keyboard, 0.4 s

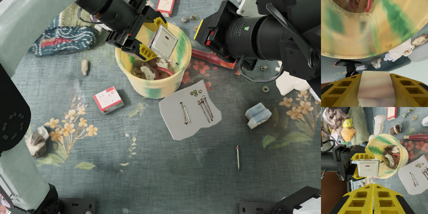R 63 411 293, -52 68 52, 75 65 -11, 0. L -22 498 338, 68 72 -16, 49 -28 82, 38. Camera 690, -3 93 37, 100 3 0

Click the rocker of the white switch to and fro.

R> a5 f4 w3 j1 L> d12 f2 k1 l2 x15
